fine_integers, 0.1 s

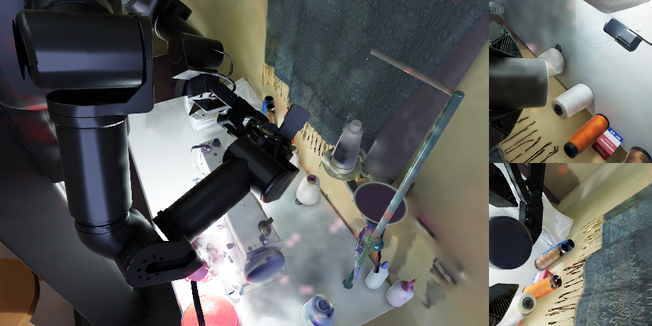R 375 -24 242, 37 79 -48, 67 -59 -46, 89. L 370 -19 211, 62 -28 -73, 67 67 32, 59. Camera 25 -638 910, 27 60 -75, 91 -41 0
37509,-2415,24170,-21028,-6336,-8707,8939,37013,-1888,21069,10449,21543,300,5875

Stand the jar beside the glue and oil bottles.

37157,-2100,23666,-21026,-6417,-8518,8864,37110,-1991,21266,10366,21505,290,1813
